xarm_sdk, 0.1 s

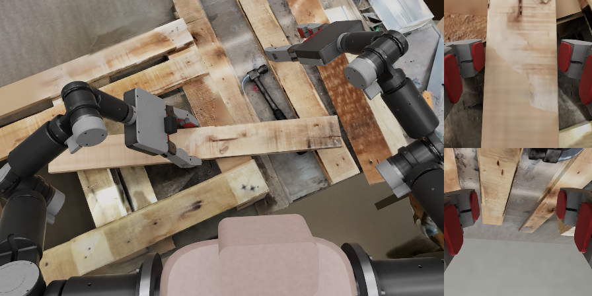R 687 -165 178, 52 37 -77, -55 83 2, 106. L 409 120 122, 3 -50 -87, -100 -2 -2, 93. Camera 34 49 1213, 31 -1 -95, -5 -100 -1
right.set_servo_cartesian([687.0, -164.7, 178.2, 178.5, 39.8, -147.4])
right.set_gripper_position(850)
left.set_servo_cartesian([409.4, 120.4, 121.9, -178.7, -29.7, -89.5])
left.set_gripper_position(747)

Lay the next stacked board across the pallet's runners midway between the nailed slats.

right.set_servo_cartesian([688.7, -165.6, 179.4, 178.4, 40.0, -147.2])
left.set_servo_cartesian([409.0, 120.2, 121.9, -178.7, -29.7, -89.6])
left.set_gripper_position(355)
